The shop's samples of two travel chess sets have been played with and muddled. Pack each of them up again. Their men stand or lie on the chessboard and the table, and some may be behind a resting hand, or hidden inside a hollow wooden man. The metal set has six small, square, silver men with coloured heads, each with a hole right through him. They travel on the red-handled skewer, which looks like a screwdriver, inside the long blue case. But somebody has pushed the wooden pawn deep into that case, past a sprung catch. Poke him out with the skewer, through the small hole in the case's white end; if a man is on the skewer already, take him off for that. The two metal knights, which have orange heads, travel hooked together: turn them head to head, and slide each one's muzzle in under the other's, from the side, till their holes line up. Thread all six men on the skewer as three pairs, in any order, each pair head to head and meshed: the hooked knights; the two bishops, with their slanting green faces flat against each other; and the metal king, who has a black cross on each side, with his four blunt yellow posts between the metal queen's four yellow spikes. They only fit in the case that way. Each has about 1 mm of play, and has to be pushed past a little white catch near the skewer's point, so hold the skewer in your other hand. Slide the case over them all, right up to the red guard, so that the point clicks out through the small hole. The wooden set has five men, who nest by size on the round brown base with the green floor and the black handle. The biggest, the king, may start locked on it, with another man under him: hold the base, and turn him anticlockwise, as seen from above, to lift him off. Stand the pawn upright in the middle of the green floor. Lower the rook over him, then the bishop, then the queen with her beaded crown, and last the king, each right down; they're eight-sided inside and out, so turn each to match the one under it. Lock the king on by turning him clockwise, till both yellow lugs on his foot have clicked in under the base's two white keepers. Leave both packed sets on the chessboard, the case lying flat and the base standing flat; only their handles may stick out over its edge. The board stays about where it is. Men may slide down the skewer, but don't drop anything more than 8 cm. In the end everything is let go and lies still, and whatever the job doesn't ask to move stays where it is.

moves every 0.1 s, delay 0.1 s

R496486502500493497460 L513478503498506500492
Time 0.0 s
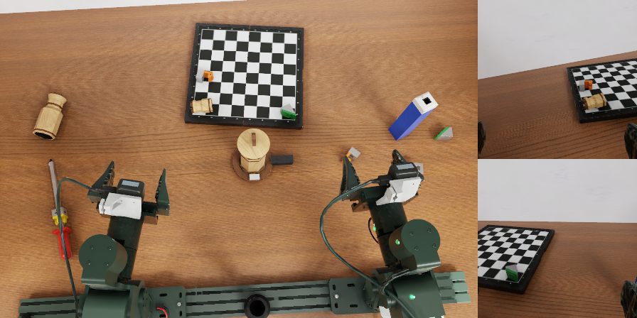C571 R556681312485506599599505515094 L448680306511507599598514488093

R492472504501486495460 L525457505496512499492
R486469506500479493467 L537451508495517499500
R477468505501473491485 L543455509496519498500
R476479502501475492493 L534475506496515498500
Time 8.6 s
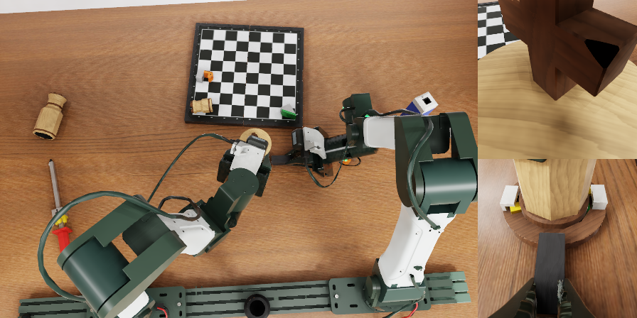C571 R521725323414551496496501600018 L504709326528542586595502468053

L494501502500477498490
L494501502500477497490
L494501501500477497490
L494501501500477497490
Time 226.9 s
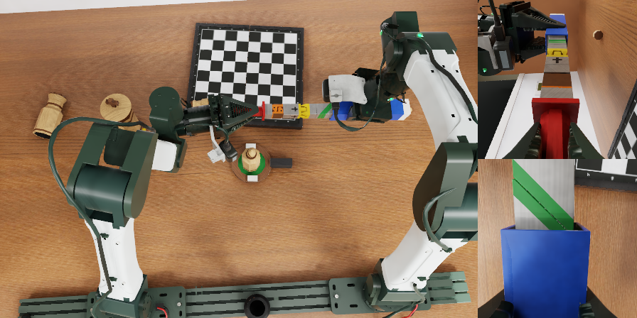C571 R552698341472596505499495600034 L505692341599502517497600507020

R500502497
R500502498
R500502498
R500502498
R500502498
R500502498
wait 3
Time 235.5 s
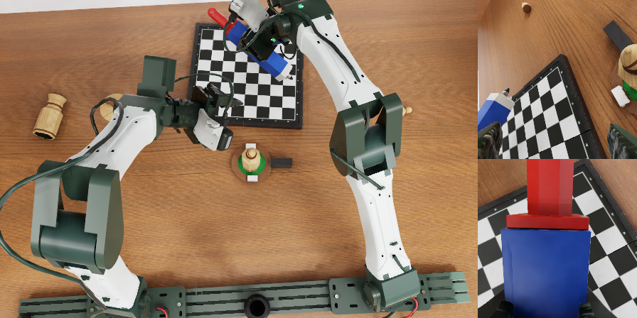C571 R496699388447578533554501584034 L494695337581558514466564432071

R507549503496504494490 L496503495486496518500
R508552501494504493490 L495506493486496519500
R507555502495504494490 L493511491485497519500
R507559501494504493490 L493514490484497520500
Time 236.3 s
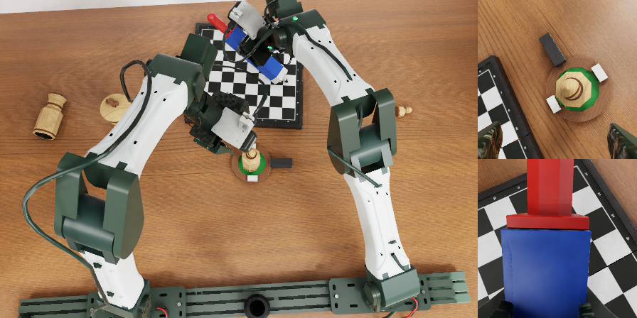C571 R495710390446577534554500584034 L496695326549586486445517418071

R508553498494504493490 L497514504492500515500
R509553496493504493490 L498520505496499509500
R509553495493503492490 L497521502496498506500
R509553495493503492490 L497519502496498504500
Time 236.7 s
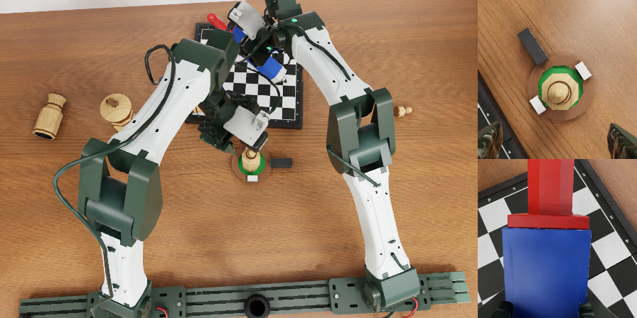C571 R495710391446576536554499584034 L497697325537590479441506419071

R509553495493503492490 L497518501496497503500
R509553495493504493490 L498517501496497503500
R509552494493503493490 L498518499496497503500
R510549493493502492490 L497520498495498503500
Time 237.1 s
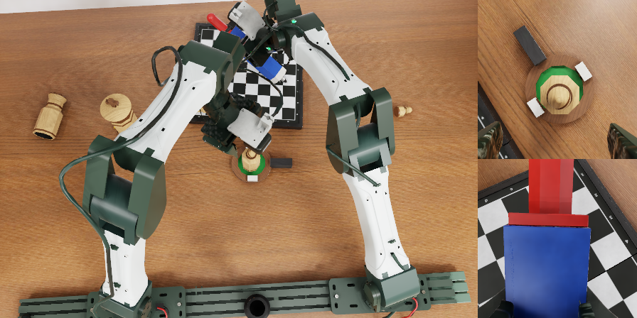C571 R494712392446576537555499583034 L499699325535591479441504419071

R511544492492502492490 L496519498495498502500
R511539491492502493490 L494518498495498502500
R510531491493502495490 L494516498495497502500
R508518494496501497490 L493515497495497502500
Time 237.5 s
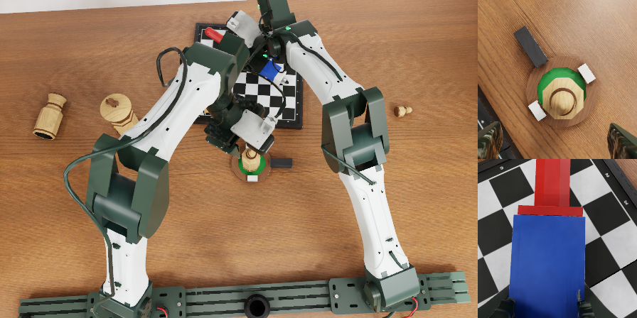C571 R495722390450580533556500583034 L499700325535592479441504419071

R504504497 L493515497495497502500
R504504497 L493515497495498502500
R504504497 L493514497495498501500
R504504497 L493512498496498501500
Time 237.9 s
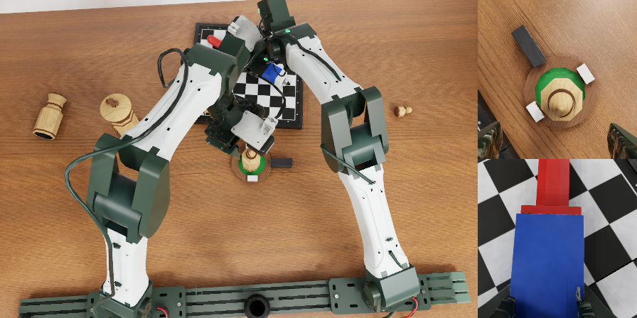C571 R495722390450580533556500583034 L499702324534591478441502419071

R504504497 L495507500497498500500
R504504497 L497502501
R504504497 L498500502
R504504497 L498499502
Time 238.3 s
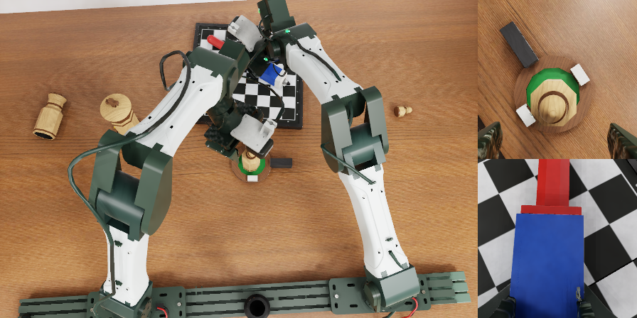C571 R495722390450580533556500583034 L498704324533591476442500419071

R504504497
R504504497
R504504497
R504504497
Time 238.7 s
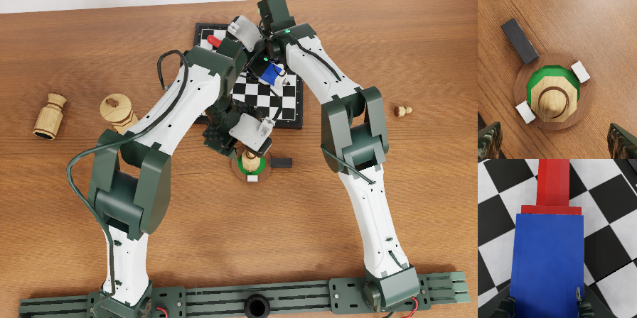C571 R495722390450580533556500583034 L498704324534591476442500418071

R504504497
R504504497
R504502497498500499514
R504500497
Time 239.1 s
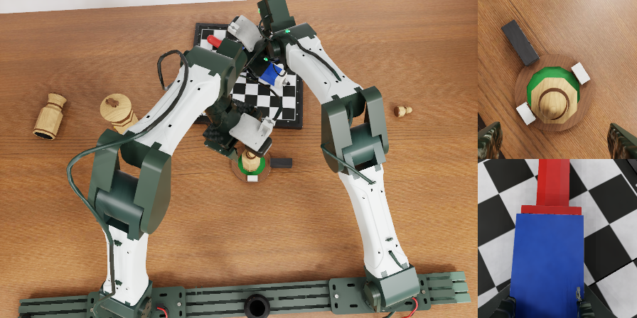C571 R495722390450580533556500583034 L498704324534591476442500418071

R503499499499500499539
R500498499500500499528
R500498499500500499513
R497498497
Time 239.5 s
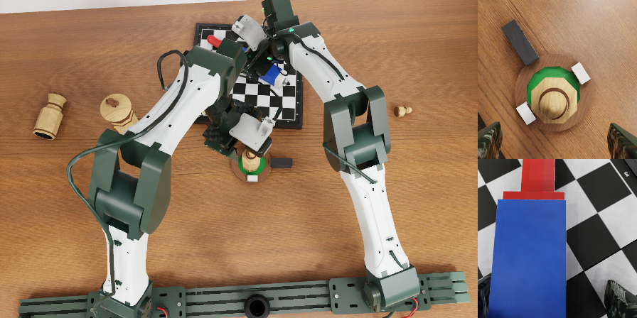C571 R498722391452581534557500582073 L498704324534591476442500418071

R496498497
R496498497
R496498497 L506513498
R496498497 L511527495
R496498497 L508526490
R497498498 L507527484495500502500
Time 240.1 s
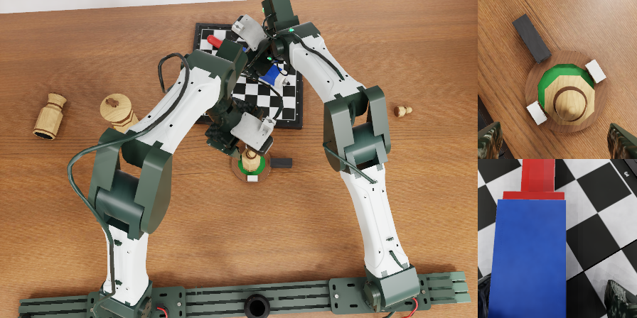C571 R498722391452581534557500582073 L499709326535591479444502417071

R497498498 L511525484496500501500
R497498498 L510519485497501501500
R496498498 L506513485496501502500
R496498498 L504506489497501501500
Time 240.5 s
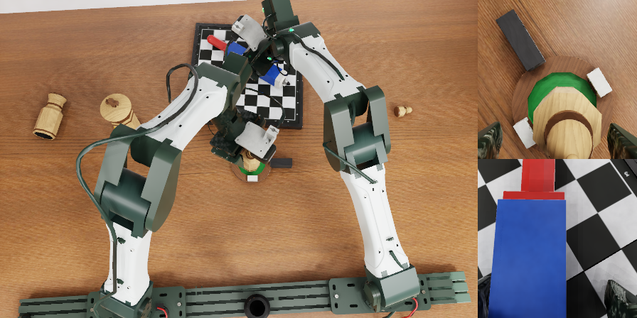C571 R498722391452581534557500582073 L501715324535591478444501417071

R497498498 L503504491
R497498498 L503504491
R497498498 L503504491
R497498498 L503503492
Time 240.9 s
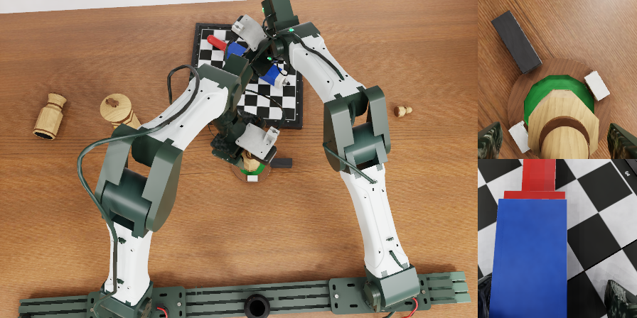C571 R498722391452581533557500582073 L501715323535591477444500417071

R497498498 L503502495
R497498498 L501500498500501500460
R497498498 L500500500500500500460
R497498498 L500500500500500500460
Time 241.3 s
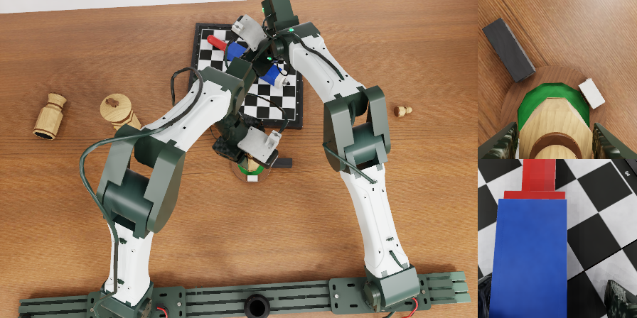C571 R498722391452581533557500582073 L502716322534591476444499417038

R497498498 L500500500500500500463
R497498498 L500500500500500500463
R497498498 L500500500500500500463
R497498498
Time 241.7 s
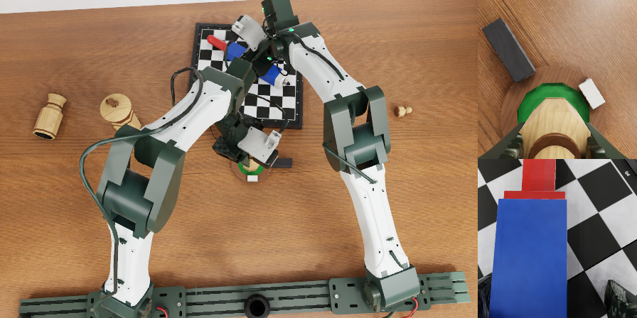C571 R498722390452581533557500582073 L502716322534591476444499417038

R497498498
R501500494498499500500 L502486505503500499490
R505502490497499499500 L505472510507500497490
R505503490497499499500 L506470512508500496490
R513490487 L506454506508500496490
R520476484 L506441499507500497490
R525466487498503501483 L509447486506499497490
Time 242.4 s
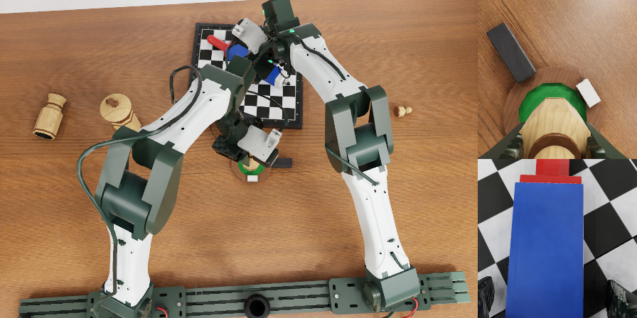C571 R500722385454584529555502584073 L502710320534591475444498417038

R527456496500507503483 L511461477506498497490
R529447505503509505491 L509476465502497499490
R524444510505509506500 L505487469499497500490
R522443517506512507500 L506491469500496499490
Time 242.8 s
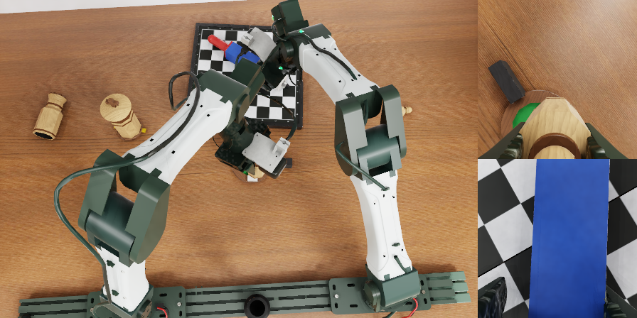C571 R507721378458588522558508581057 L505702310534591476444500417038

R522441521506514507500 L508492468501495499490
R524442522505517507500 L510492460501495499490
R520442524507514507500 L508490472501496499490
R519440527508515508500 L506495473501495499490
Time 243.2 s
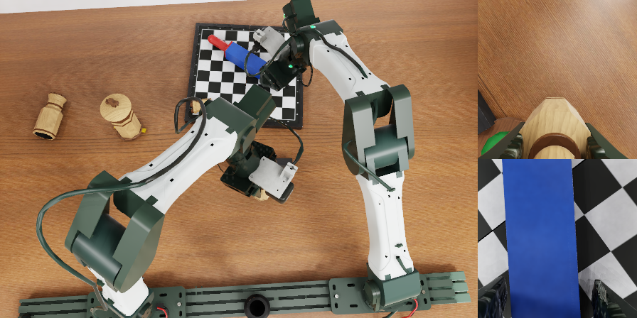C571 R514721377461590519567514573057 L508703298534591476445499416038

R520438527509516508500 L508500472501495498490
R524439526508518508500 L509503463500495499490
R520440526509515507500 L506499474501495499490
R525441526508518507500 L504508482501495499490
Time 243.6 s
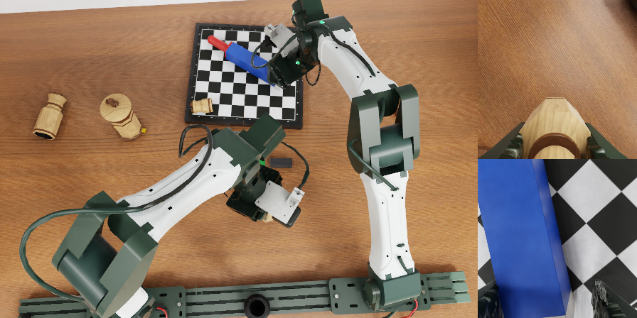C571 R519719377462591517575519563057 L510707287535591477447499415038

R530442526507521506500 L504519488501495499490
R529443526508520506500 L502519489500496501490
R534442527507523506500 L500518494500497501490
R538443525506525505500 L500519500
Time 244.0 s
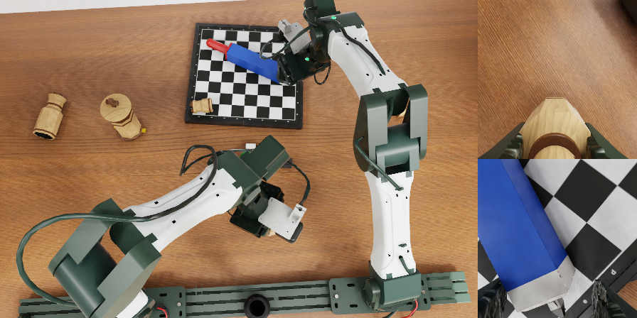C571 R525718376465592515584524549057 L512713284538590479449501414038

R541444524504528505500 L498515501
R543444524504529505500 L497508500
R544446523505530504500 L499501502
R542448521505530504500 L500499503
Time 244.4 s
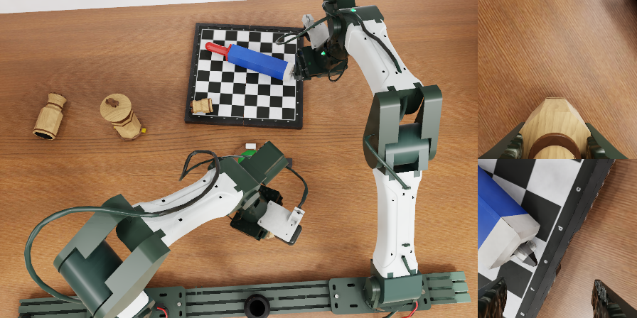C571 R537717375470594513593527524057 L511717283537590478450499413038

R539449517504530504500 L500499503
R538448517504529504500 L500499503
R539447518506530504500 L500499502
R540449518506530503500 L500499502
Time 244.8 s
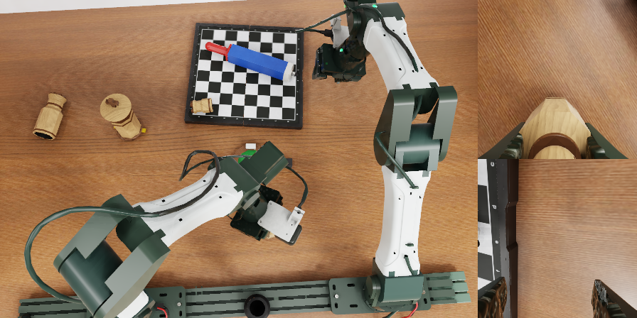C571 R548716373474596509596526496057 L511717283537590478450500413038

R540452514505530503500 L500499502
R540452513505530502500
R539452513506530502500
R540452512506530501500
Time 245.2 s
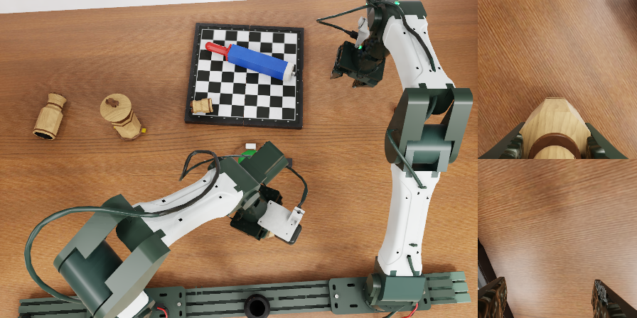C571 R558716370476597504592524468057 L511717284537591479451500413038

R539456511505530500500
R539459511505530500500
R539463510504531499500
R539468507503531499500
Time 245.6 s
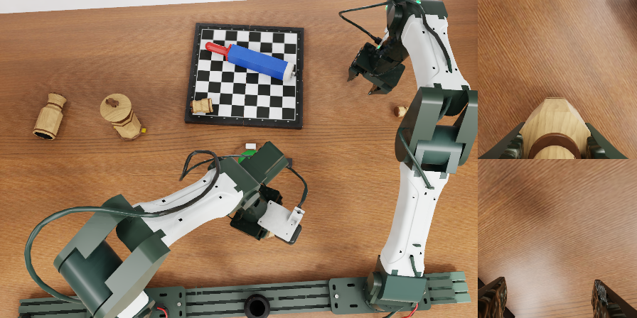C571 R567715365478598498581517443057 L511717284537591479451500413038

R539472506503531498500
R539476505502530498500
R539476501501531498500
R539477500500531498500
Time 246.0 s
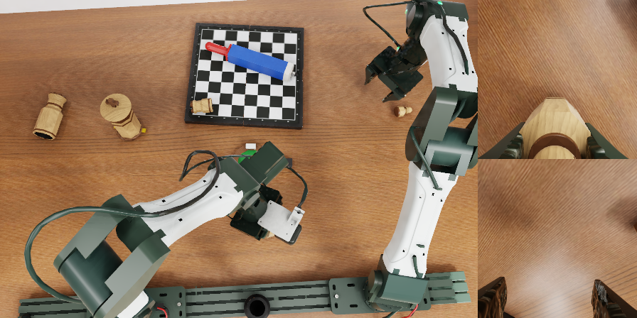C571 R576715361480598494563508423057 L511717284537591479451500413038

R539476500501531497500
R539474500502531496500
R537475500503530495500
R535476500503529495500
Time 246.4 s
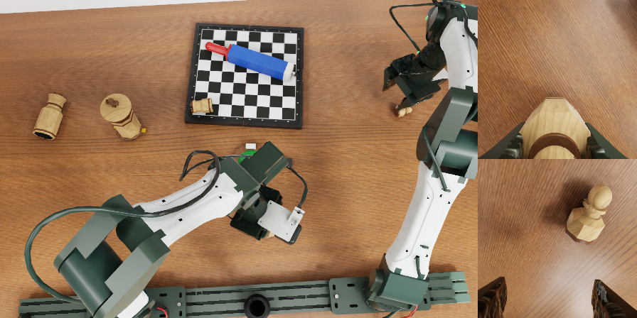C571 R585714356480597489540498409057 L511717284537591479451500413038

R528476501505523496500
R521481504507517496500
R515484508509512496500
R513482511511510496500
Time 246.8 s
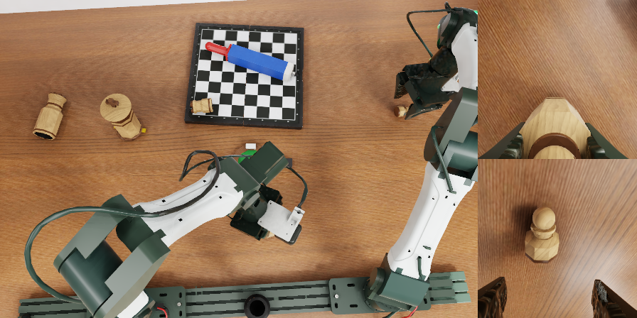C571 R589718352480597485526491404057 L511717284537591479451500413038

R514479513511509496500
R514476514512508496500
R514476515512508496500
R514478514512507496500
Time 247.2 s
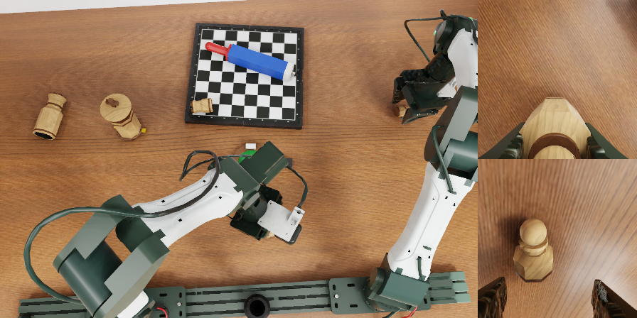C571 R589721351480597485523490403057 L511717284537591479451500413038

R515478514512507496500
R515474515512507496500
R515471516512506496500
R515469517513506496500
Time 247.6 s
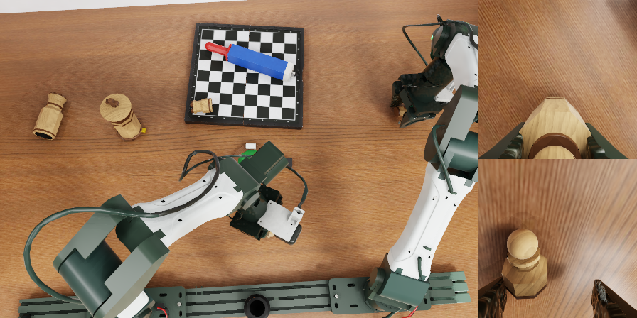C571 R589723350480597485521489403057 L511717284537591479451500413038

R515469517513506496500
R515469517513505496500
R515469517513505497500
R512472514510504497500
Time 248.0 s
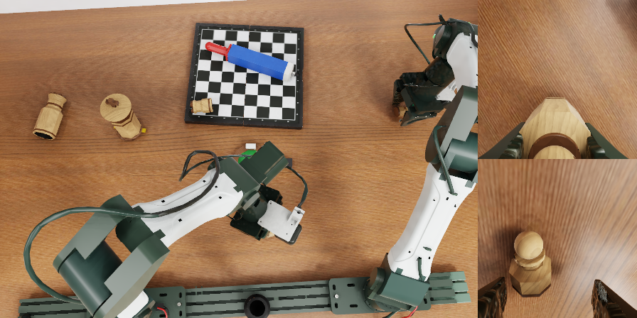C571 R590721352481598490519493402057 L511717284537591479451500413038

R507480510507503498500
R503489508505501499500
R501494507503500500500
R501496504
